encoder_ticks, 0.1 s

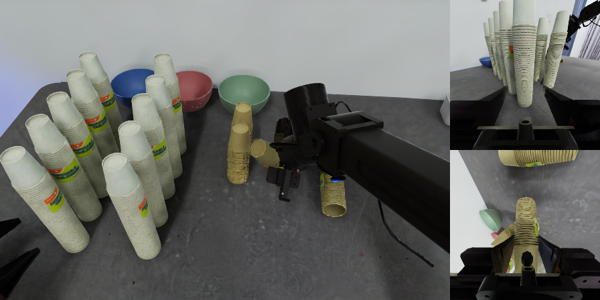R joints 21 117 95 -30 -1 114, 504 -107 134, 55 25 -79, -83 13 -54, 45. L joints 40 95 16 56 77 23, 298 328 102, 77 -63 -11, -63 -77 0, 76. Camera 72 -47 607, 68 7 -73, 10 -100 0
2286,3375,3133,1707,2032,3344,45,2503,3124,2233,2681,2928,2313,76

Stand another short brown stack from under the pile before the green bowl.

2309,3371,3146,1648,2005,3484,38,2503,3124,2233,2681,2928,2313,76
